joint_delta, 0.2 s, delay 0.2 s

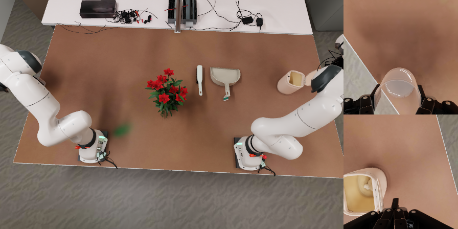R joints -39 22 -6 -96 2 116 -28, 466 -980 233, -1 1 -100, -30 -95 0, 0. L joints 31 35 18 -109 -15 142 92, 405 1004 34, -1 0 -100, -54 -84 1, 62. Camera -184 -8 1227, 31 1 -95, 5 -100 1

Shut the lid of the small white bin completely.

R528466504441496524535500 L485426506469500441501499
